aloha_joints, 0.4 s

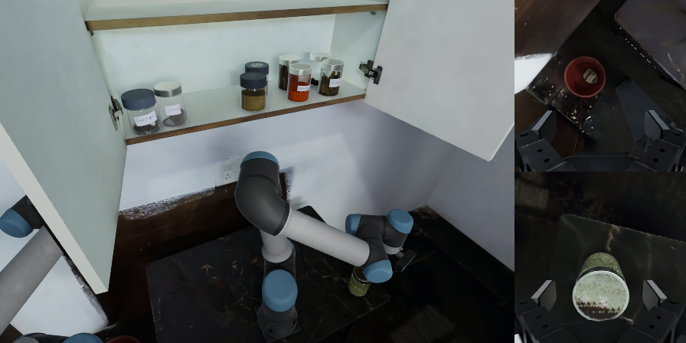R joints -294 -101 129 -118 -90 46, -25 -693 174, 1 -1 -100, -34 94 -1, 85. L joints -204 -116 115 -89 -90 17, 334 303 320, -1 0 -100, -66 -75 0, 85. Camera -432 -77 1099, 75 -26 -61, -32 -95 0
[-3.560, -2.017, 2.010, -1.555, -1.570, 0.302, 1.00, -5.131, -1.768, 2.253, -2.057, -1.567, 0.801, 0.99]

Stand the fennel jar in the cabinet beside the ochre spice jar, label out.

[-3.560, -2.017, 2.010, -1.555, -1.570, 0.302, 1.00, -5.117, -1.768, 2.276, -2.081, -1.566, 0.817, 1.00]
